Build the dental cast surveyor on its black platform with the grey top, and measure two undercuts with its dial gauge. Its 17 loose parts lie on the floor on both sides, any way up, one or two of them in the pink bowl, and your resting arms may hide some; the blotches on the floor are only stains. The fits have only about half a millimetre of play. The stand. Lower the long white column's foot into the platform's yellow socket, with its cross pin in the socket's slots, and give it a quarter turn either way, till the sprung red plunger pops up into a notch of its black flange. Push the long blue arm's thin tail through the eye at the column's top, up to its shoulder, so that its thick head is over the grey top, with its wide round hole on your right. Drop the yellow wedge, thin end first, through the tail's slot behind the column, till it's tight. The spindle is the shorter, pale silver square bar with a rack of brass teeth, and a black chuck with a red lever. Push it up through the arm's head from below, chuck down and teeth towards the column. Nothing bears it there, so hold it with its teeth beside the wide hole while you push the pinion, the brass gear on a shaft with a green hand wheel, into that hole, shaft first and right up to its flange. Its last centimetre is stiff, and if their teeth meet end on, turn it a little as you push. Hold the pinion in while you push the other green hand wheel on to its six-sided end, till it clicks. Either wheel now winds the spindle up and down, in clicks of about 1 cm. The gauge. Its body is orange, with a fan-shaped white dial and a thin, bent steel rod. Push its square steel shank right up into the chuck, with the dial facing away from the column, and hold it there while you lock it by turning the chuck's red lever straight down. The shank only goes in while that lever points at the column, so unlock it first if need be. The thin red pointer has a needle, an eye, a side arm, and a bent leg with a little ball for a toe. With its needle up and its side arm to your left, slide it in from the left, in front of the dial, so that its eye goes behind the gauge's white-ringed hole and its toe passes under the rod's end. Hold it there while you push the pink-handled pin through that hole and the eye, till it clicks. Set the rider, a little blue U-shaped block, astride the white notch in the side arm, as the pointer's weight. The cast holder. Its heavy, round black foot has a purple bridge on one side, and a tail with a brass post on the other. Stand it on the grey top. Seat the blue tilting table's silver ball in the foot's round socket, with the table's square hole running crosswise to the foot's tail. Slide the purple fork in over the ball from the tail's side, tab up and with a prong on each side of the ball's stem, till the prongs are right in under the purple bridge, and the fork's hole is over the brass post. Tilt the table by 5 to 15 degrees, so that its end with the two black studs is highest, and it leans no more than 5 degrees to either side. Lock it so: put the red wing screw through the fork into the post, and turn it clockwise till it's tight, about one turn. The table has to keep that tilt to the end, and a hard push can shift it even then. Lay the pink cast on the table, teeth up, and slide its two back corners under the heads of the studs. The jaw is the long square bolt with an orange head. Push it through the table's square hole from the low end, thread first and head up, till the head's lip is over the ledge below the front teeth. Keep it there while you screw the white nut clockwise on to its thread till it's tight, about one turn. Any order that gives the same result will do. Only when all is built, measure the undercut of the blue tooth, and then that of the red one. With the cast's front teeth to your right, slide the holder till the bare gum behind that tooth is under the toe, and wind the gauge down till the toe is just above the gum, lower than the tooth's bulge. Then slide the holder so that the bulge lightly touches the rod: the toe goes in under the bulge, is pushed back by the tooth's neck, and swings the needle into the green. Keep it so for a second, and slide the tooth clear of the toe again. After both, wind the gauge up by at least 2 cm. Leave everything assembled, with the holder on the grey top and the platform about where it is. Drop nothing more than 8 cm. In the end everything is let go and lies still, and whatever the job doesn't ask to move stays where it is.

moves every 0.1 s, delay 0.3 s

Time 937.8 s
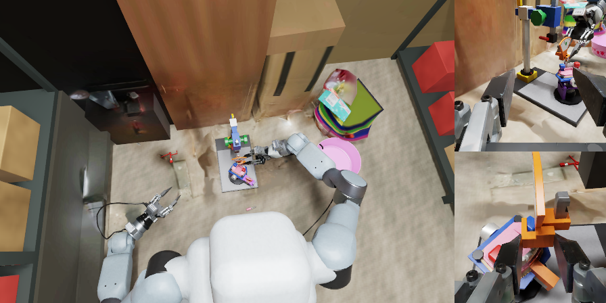C570 R511832357416553487485500599028e603741299 L438797310566512574575500434053e404736187

R497497514
R498497512
R499497509
R499496506
